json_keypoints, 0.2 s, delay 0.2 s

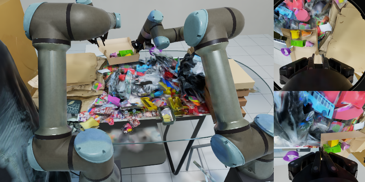R 784 64 148, 46 26 -85, -18 96 20, 3. L 798 289 201, 33 -18 -93, -13 96 -24, 30. Camera -465 227 784, 79 -10 -61, -13 -99 0
{"right": {"points": [727.8, 32.1, 249.2, 785.6, 52.7, 145.5, 781.5, 74.5, 150.0]}, "left": {"points": [758.5, 310.7, 311.6, 795.0, 312.9, 194.6, 801.8, 264.4, 206.6]}}

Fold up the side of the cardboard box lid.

{"right": {"points": [727.6, 32.6, 249.3, 785.3, 54.2, 145.8, 781.6, 73.5, 149.8]}, "left": {"points": [859.6, 367.3, 290.4, 879.0, 348.6, 170.8, 885.9, 302.8, 189.5]}}
